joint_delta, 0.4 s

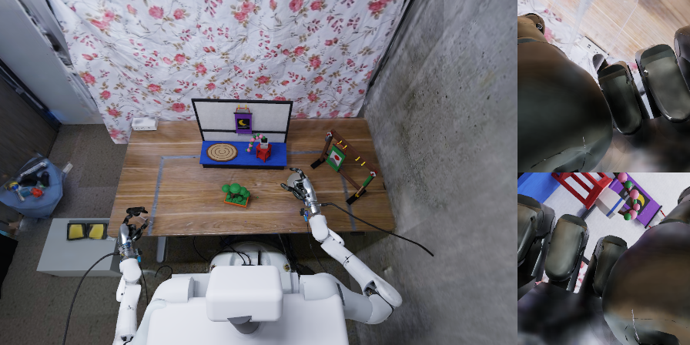R joints -79 -62 -13 -119 27 12 -30, 513 -178 233, 47 88 0, -88 47 6, 81, tips -8 -126 242, -9 -223 241, 9 -149 145, 31 -152 139, 49 -153 126. L joints 103 29 -24 -97 -9 -16 14, 378 521 78, 79 -51 -36, 48 86 -17, 57, tips -38 139 229, -39 211 227, -17 159 128, 3 162 122, 21 171 111. Camera -80 -21 1379, 48 -2 -88, -2 -100 1

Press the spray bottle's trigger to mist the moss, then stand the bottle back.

R447503594532762548604502t500500500i500500500m500500500 L500500500499500500500485i500500500m500500500
